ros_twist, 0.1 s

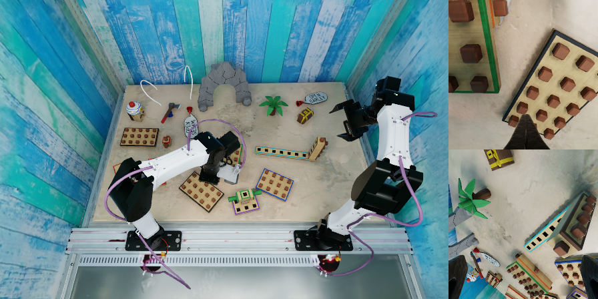R 360 -355 220, 40 34 -85, -79 -34 -51, 83. L 212 95 96, 7 7 -100, -98 21 -5, 0. Camera -152 25 943, 49 2 -87, 0 -100 -2

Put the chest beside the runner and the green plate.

right_twist: {linear: {x: 0.077, y: -0.016, z: -0.043}, angular: {x: -0.32, y: -0.32, z: 0.54}}
right_gripper: {position: 0.084}
left_twist: {linear: {x: 0.000, y: 0.000, z: 0.000}, angular: {x: 0.00, y: 0.00, z: 0.00}}
left_gripper: {position: 0.000}
